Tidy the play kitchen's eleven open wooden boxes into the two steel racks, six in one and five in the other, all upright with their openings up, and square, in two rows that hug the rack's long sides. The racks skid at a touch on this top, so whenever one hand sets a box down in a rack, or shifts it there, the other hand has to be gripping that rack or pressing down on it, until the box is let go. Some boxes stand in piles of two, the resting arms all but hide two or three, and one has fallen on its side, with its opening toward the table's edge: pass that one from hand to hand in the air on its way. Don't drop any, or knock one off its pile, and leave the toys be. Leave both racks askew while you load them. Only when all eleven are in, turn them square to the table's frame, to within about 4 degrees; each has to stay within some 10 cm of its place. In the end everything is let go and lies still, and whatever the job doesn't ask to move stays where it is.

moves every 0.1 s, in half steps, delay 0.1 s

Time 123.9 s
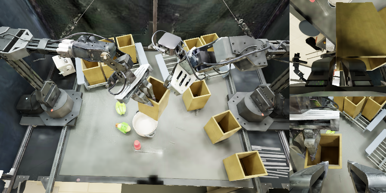C561 R513622330455585528446499416034 L501635316550580468445500416006

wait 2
R489522515
R477544525
R473558531
R473562527498500498500
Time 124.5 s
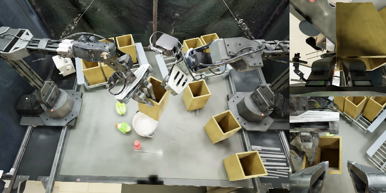C561 R510627333454584528446499416034 L501635316550580467445500416006

R473560523498500498492
R475560519500500498492
R485542513500500498495
R494524506
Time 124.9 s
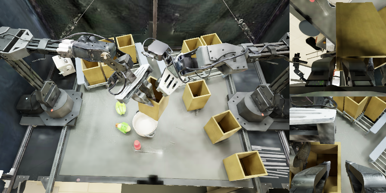C561 R505635336454584528446498416027 L501635316550580467445500416006

R500510504
R502508502
R502510502500500498474
R500506502500500498474
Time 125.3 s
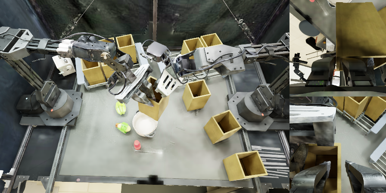C561 R505636336454584527446498416013 L501635316550580467445500416006

R500502502500500500488
R500500500500500500495
R500502500502500500495
R498502498500500500495
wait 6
L500498502500500498522
L500500500500500500522
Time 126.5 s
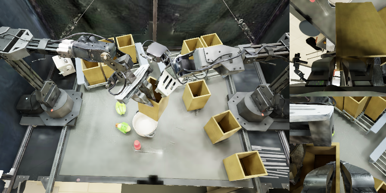C561 R505638337455585528446499416006 L501635316551580467445501417018

L498500500500500500517
R502492502 L496502498
R502492500 L496502498
R502492500 L496502500
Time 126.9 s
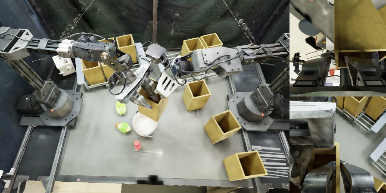C561 R505638337455585528446499416006 L501634316551580467445501417027

R502492500 L496504500
R502492500 L484486507
R502494500 L472472509
R502492500 L459458516500498500506
R502494500 L453450520500498500506
R502496500 L457456520500498500505
